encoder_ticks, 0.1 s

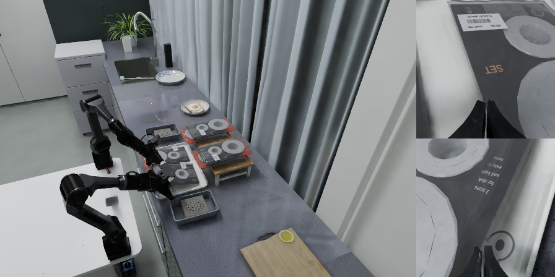R joints 15 66 -31 44 24 -32, 260 -166 60, 55 43 -72, 35 -90 -27, 0. L joints -61 89 -57 53 31 -90, 272 -18 74, 65 -34 -68, -31 -93 17, 0. Camera 84 -1063 977, 31 75 -59, 92 -38 0
2223,2804,1694,2551,2316,1681,0,1353,3066,1399,2651,2402,1030,0

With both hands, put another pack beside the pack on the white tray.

2195,2887,1684,2622,2318,1590,0,1378,3116,1414,2753,2373,957,0
